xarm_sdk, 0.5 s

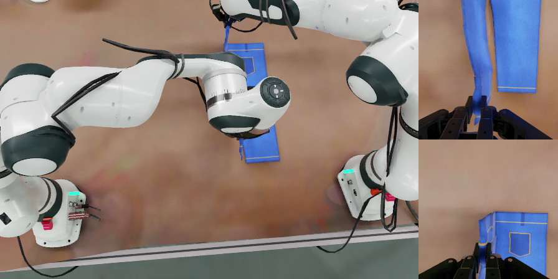R 533 -99 186, 0 14 -99, -2 -99 -14, 12. L 129 -101 200, 3 11 -99, -1 -99 -11, 12. Camera -153 14 1202, 27 -2 -96, -8 -100 -1
right.set_servo_cartesian([533.2, -99.3, 186.0, -172.0, 0.3, -0.9])
right.set_gripper_position(118)
left.set_servo_cartesian([129.4, -101.2, 199.9, -173.7, -1.7, -0.9])
left.set_gripper_position(115)

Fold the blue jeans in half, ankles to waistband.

right.set_servo_cartesian([520.8, -197.3, 137.8, -158.2, 0.3, -0.9])
right.set_gripper_position(0)
left.set_servo_cartesian([128.1, -195.3, 143.9, -169.8, -2.3, -1.2])
left.set_gripper_position(0)
